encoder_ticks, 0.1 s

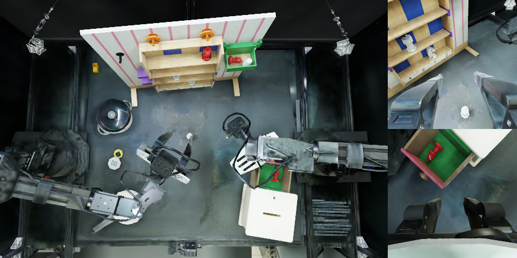R joints -5 -7 27 6 78 50, -2 -198 143, -12 -15 -98, -56 83 -6, 36. L joints -18 6 18 75 70 -106, 63 22 233, 81 -48 -35, -52 -85 -4, 39. Camera 15 -2 855, 11 -1 -99, 0 -100 1
1986,1964,2355,2121,2941,2614,36,1846,2115,2251,2900,2850,838,39

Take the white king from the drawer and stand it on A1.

1985,1968,2363,2126,2948,2671,36,1827,2181,2247,2920,2900,756,39
